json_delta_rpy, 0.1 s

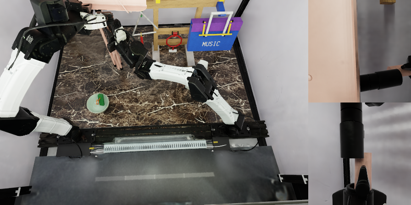R 385 177 348, 74 57 35, 62 -78 -5, 18. L 352 203 464, 92 -28 -26, -26 4 -96, 4. Camera -189 -3 878, 38 -1 -92, -4 -100 -1

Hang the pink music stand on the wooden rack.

{"right": {"position": {"x": -0.2, "y": 0.1, "z": 3.2}, "rotation": {"roll": -0.1, "pitch": 0.0, "yaw": 0.3}, "grip": 0.00}, "left": {"rotation": {"roll": -0.1, "pitch": 0.1, "yaw": 0.2}, "grip": 0.00}}
